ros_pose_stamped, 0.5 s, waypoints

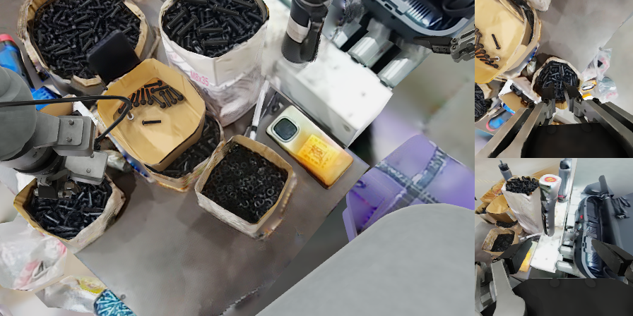R 294 -450 279, 74 31 -59, 37 -93 -2, 100. L 424 110 164, 1 0 -100, -77 64 -1, 15. Camera 109 33 964, 24 -18 -95, -59 -81 0
right_pose: {position: {x: 0.2944, y: -0.4501, z: 0.2794}, orientation: {x: -0.877, y: -0.164, z: -0.442, w: 0.095}}
right_gripper: {position: 0.1004}
left_pose: {position: {x: 0.4243, y: 0.1099, z: 0.1643}, orientation: {x: -0.423, y: 0.906, z: -0.003, w: 0.004}}
left_gripper: {position: 0.0147}

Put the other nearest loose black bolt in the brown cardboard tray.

left_pose: {position: {x: 0.4162, y: 0.1249, z: 0.0587}, orientation: {x: -0.424, y: 0.906, z: 0.001, w: -0.002}}
left_gripper: {position: 0.0154}
